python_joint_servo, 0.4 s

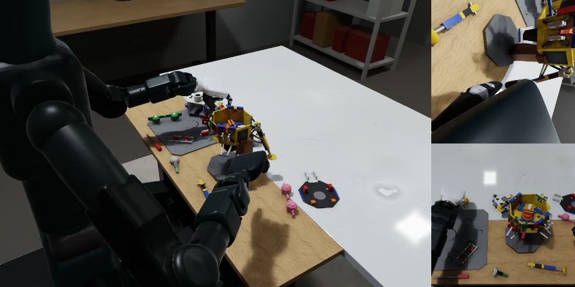R joints -23 -60 42 -16 -58 0 -4, 421 -197 125, 44 61 -66, 52 43 74, 3, tips -32 70 211, -23 93 205, -28 67 143, -46 80 131, -69 90 130. L joints -41 15 -13 23 88 0 -28, 614 198 58, 47 -11 -88, 88 3 47, 24, tips 7 72 218, 2 116 214, 16 74 153, 34 84 140, 58 94 142. Camera -34 -789 747, 42 69 -58, 85 -52 -1
right.servo_j([-0.408, -1.042, 0.733, -0.287, -1.008, -0.002, -0.076])
right.gripper.move(0.003)
right.move_thumb(-0.032, 0.070, 0.211)
right.move_index(-0.023, 0.093, 0.205)
right.move_middle(-0.028, 0.067, 0.143)
right.move_ring(-0.046, 0.080, 0.131)
right.move_little(-0.069, 0.090, 0.130)
left.servo_j([-0.716, 0.265, -0.225, 0.394, 1.527, 0.006, -0.494])
left.gripper.move(0.024)
left.move_thumb(0.007, 0.072, 0.218)
left.move_index(0.002, 0.116, 0.214)
left.move_middle(0.016, 0.074, 0.153)
left.move_ring(0.034, 0.084, 0.140)
left.move_little(0.058, 0.094, 0.142)

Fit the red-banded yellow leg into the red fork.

right.servo_j([-0.324, -1.017, 0.754, -0.236, -1.079, 0.017, -0.178])
right.gripper.move(0.000)
right.move_thumb(-0.032, 0.069, 0.211)
left.servo_j([-0.779, 0.261, -0.258, 0.526, 1.611, 0.056, -0.487])
left.gripper.move(0.031)
left.move_index(0.002, 0.115, 0.214)
